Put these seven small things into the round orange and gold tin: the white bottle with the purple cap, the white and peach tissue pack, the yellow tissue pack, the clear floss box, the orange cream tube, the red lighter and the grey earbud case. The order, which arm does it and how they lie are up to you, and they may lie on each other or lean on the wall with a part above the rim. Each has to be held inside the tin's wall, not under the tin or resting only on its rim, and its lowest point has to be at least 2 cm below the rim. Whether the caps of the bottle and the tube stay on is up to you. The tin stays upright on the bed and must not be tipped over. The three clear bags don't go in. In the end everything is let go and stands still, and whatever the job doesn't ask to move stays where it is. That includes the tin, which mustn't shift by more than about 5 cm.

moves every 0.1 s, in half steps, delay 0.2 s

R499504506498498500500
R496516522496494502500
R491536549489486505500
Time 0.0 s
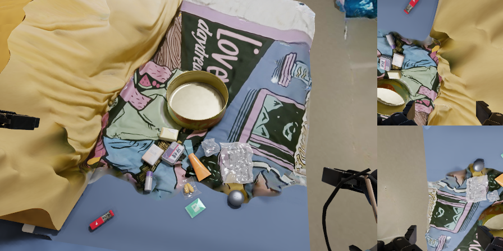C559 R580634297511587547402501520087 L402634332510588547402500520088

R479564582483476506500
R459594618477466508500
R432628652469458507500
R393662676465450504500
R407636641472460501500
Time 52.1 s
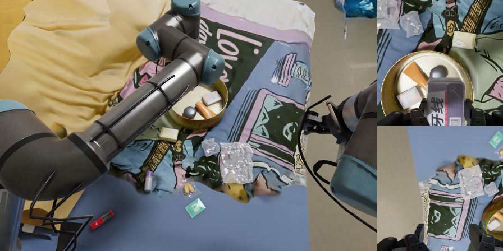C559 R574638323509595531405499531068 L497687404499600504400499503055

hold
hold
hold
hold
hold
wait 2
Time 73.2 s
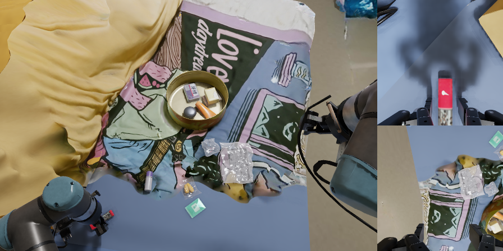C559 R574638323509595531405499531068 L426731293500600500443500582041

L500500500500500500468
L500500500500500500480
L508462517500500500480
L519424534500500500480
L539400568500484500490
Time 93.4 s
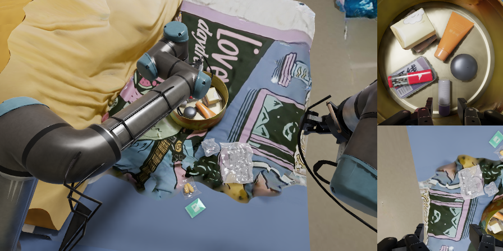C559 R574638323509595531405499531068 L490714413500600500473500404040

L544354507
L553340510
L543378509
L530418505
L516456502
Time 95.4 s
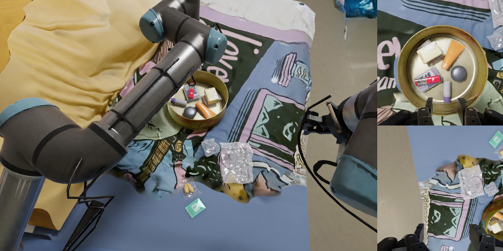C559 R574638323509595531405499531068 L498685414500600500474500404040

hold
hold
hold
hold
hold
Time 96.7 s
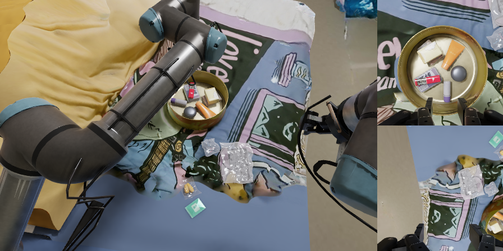C559 R574638323509595531405499531068 L498684414500600500473500404040

done
